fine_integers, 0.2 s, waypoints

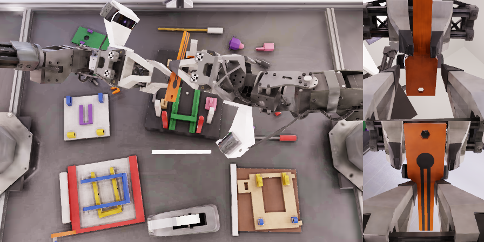R 88 2 309, 39 83 -39, -23 49 84, 15. L 69 24 290, -39 -84 37, -21 48 85, 41. Camera -161 14 798, 30 -2 -96, -1 -100 1
8827,172,30879,121,22844,13799,1511,6913,2401,28958,10872,-4807,-227,4113

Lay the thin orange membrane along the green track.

8783,41,30996,110,22803,13857,212,6915,2421,28980,10854,-4806,-232,4657
